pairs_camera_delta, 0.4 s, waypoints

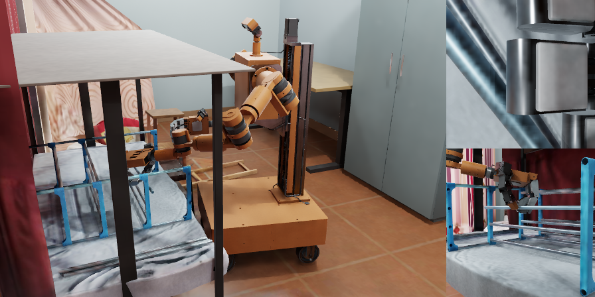R -180 -140 2565, 23 22 -95, 56 -83 -6, 114, tips -131 -31 146, -225 -161 109, -204 -194 105, -174 -219 94. L -381 141 1979, 34 83 45, -77 51 -37, 0, tips -139 69 118, -121 91 110, -67 84 92, -45 108 82. Base. Camera 964, 0 -94 -34

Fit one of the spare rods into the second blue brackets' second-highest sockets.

R: position x=+0 y=+0 z=+0 rotation rx=-0.1 ry=+0.0 rz=+0.0 grip=-1 thumb thumb_x=+0 thumb_y=-1 thumb_z=+0 index index_x=+0 index_y=+0 index_z=+0 middle middle_x=+0 middle_y=+0 middle_z=+0 ring ring_x=+0 ring_y=+0 ring_z=+0 | L: position x=-5 y=+1 z=+4 rotation rx=+0.2 ry=+0.5 rz=+0.0 thumb thumb_x=-1 thumb_y=+0 thumb_z=-1 index index_x=+0 index_y=+0 index_z=+0 ring ring_x=+0 ring_y=+0 ring_z=+0 | base forward=+0 left=+0 turn_left=+0.0
